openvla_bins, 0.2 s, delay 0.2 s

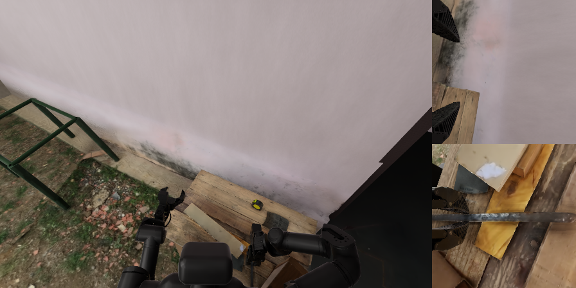R 195 654 1056, -4 78 62, 99 9 -6, 14. L -253 272 1235, 16 -48 86, 98 14 -10, 95. Camera 1232, 2 -70 -71

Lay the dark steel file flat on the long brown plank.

129 113 120 128 128 128 0 128 128 128 128 128 128 255
